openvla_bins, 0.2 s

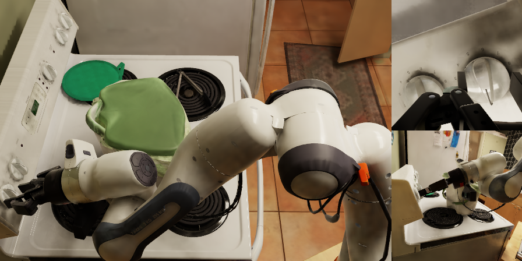R -393 145 1034, -87 22 44, -28 52 -81, 47. Camera 1054, 0 -65 -76

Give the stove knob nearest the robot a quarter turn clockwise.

128 128 128 128 128 128 25
